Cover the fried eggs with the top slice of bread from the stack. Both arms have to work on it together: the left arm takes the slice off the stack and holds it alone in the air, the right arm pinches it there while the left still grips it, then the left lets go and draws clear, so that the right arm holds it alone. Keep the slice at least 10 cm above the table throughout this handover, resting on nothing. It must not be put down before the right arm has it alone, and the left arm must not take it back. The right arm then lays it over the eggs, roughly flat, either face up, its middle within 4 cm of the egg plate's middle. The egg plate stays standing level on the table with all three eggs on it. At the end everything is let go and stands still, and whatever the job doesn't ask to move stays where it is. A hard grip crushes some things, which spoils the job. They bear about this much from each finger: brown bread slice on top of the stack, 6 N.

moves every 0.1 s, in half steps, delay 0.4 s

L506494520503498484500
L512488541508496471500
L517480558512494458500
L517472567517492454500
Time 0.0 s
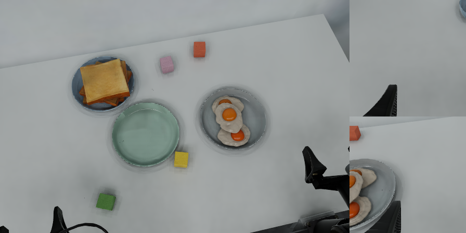C568 R585641287490540591599505509100 L429642252473547584595498532100

L517472571518492453500
L516472573520490451500
L514474574520490451500
L513476576520488453500
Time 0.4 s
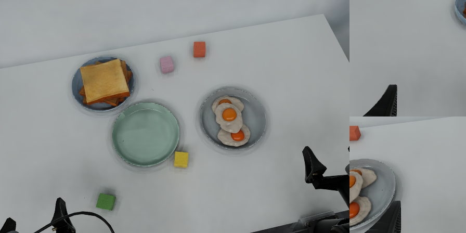C568 R585641287490540591599505509100 L431642257478550584593484534100

L513478578518488453500
L513480578518488453500
L513484578518488453500
L517488581518488453500
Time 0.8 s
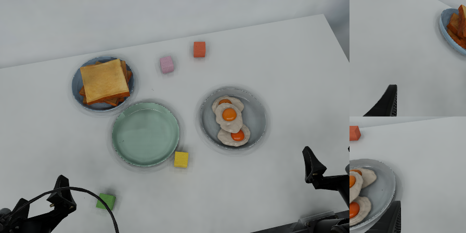C568 R585641287490540591599505509100 L433640266485549586585462537100

L519492581519488455500
L518494583519488457500
L514496582519484455500
L516500583517484454500
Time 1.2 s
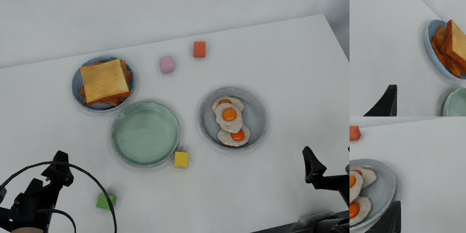C568 R585641287490540591599505509100 L435639279491546588566436540100

L519502581519484455500
L519506581519484455500
L520508575521486457500
L519506567520486463500
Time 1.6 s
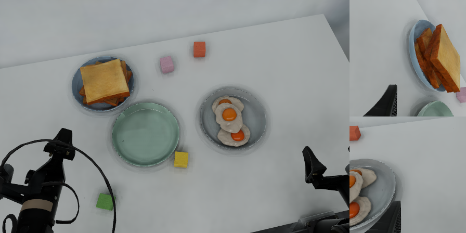C568 R585641287490540591599505509100 L438641291495542590546420540100

L518504554516488469500
L511500537512492480500
L508500530509494484500
L509502526509496487500
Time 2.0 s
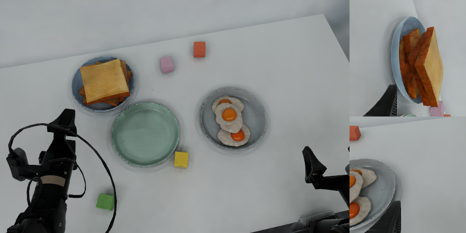C568 R585641287490540591599505509100 L441644303497536593522409536100

L511502527509496487500
L509500524509496487500
L509500524509496487500
L510500522508496489500
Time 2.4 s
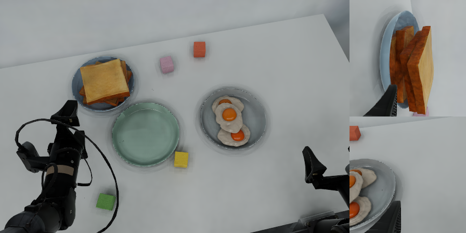C568 R585641287490540591599505509100 L443645308496532595509406532100

L510500522508496489500
L506498520508498491500
L503496515507498493500
L502496509505500497500
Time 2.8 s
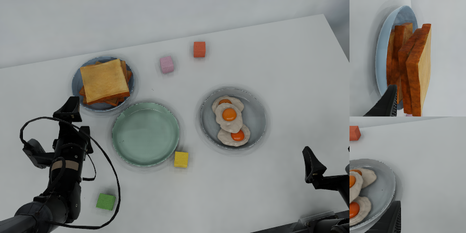C568 R585641287490540591599505509100 L445646311496530595503405530100

L503494507
L503494507
L503496507
L503496505
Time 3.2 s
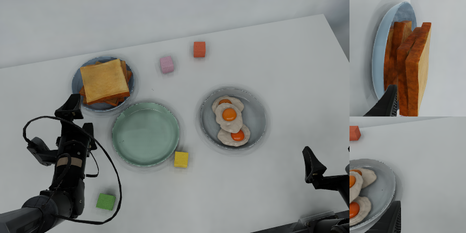C568 R585641287490540591599505509100 L445647313496528596498404528100

L502498502
hold
hold
hold
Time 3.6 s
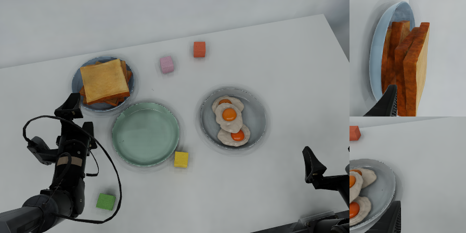C568 R585641287490540591599505509100 L445646314496527596498404527100

L496514522
L492526539
L491524537
L491516537
L493506535
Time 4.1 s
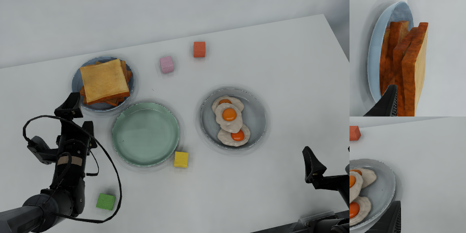C568 R585641287490540591599505509100 L445647314496527596498404526100

L493504535
L494506529
L493510523
L495510513
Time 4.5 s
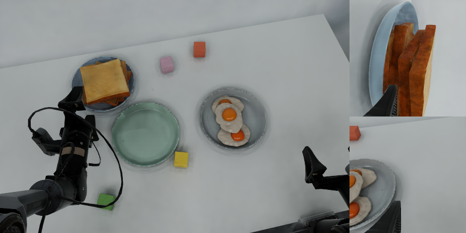C568 R585641287490540591599505509100 L445650321497526596498403526100

L496508511
L495508513
L495508515
L493508515
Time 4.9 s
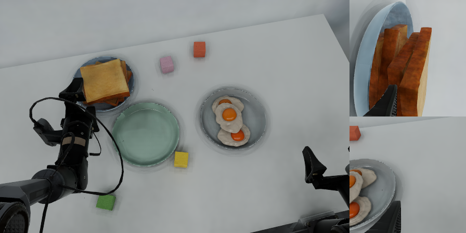C568 R585641287490540591599505509100 L445650326497525597497403525100

L494506509
L495506505
L496506501
L496506499
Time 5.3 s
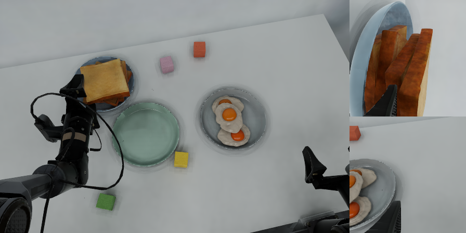C568 R585641287490540591599505509100 L445650328497525597497403525100

L496506497
L496506497
L496504499
L496504499
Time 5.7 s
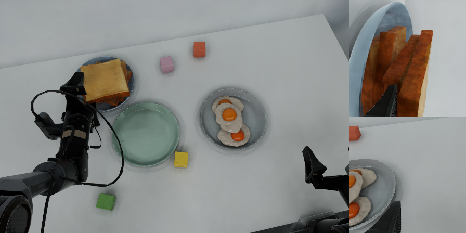C568 R585641287490540591599505509100 L444650330497525597497403525100

hold
hold
hold
hold
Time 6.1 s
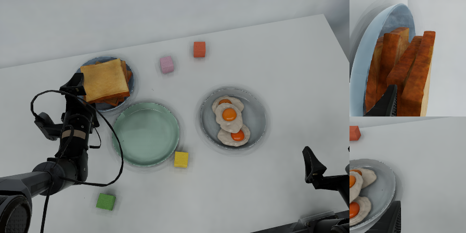C568 R585641287490540591599505509100 L444651330496527596497404526100

R500500500500500500460 L502500502
R500500500500500500460 L501502506
R500500500500500500460 L501502506
R500500500500500500468
R500500500500500500481 L500502500498500500460
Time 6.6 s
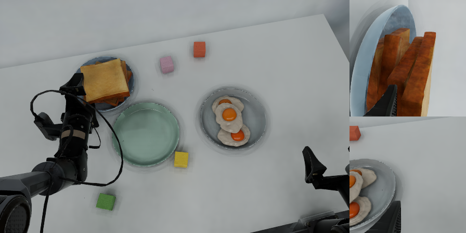C568 R585641287490540591599505509093 L444651330496527596498404527100

R500500500500500500493 L500500500498500500460
L500500500498500500460
L500498500500500500460
L500496500500500500460
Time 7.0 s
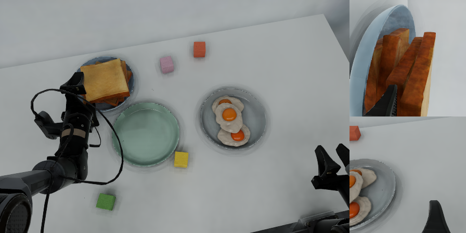C568 R585641287490540591599505509039 L444651330496527596498404527093

L500496500502500500470
L500496500502500500486
L500496500
L500496500
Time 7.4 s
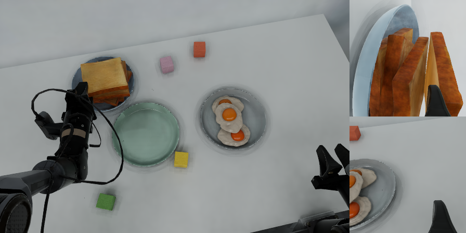C568 R585641287490540591599505509035 L444652330497528596498404528031

L500496500
L500496500
L500496500
L500496500
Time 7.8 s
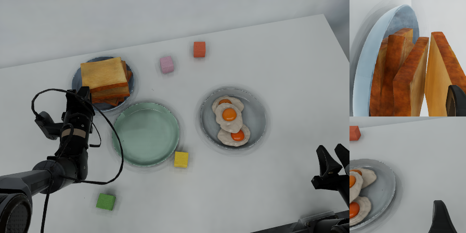C568 R585641287490540591599505509035 L444652330497528596498404528008

R478490508497496516500
R458480516494490529500 L500496500
R440468525493488544500
R435458530494488550500
R435456532494492552500 L500498500
R435458532492494551500
